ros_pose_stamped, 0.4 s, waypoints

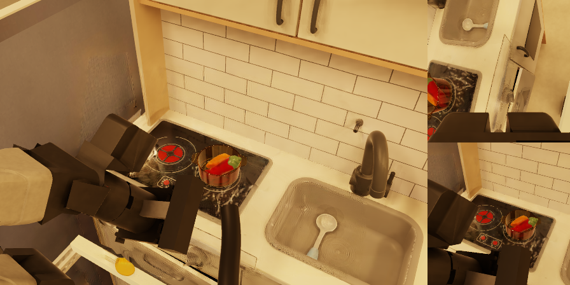R 212 -36 128, 49 -35 -80, -87 -23 -44, 0. Camera -87 -303 667, 64 37 -67, 50 -87 0
pose: {position: {x: 0.2125, y: -0.0361, z: 0.1285}, orientation: {x: -0.718, y: 0.619, z: -0.317, w: 0.030}}
gripper: {position: 0.0000}

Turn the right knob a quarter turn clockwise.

pose: {position: {x: 0.2238, y: -0.0644, z: 0.0927}, orientation: {x: -0.715, y: 0.620, z: -0.323, w: 0.031}}
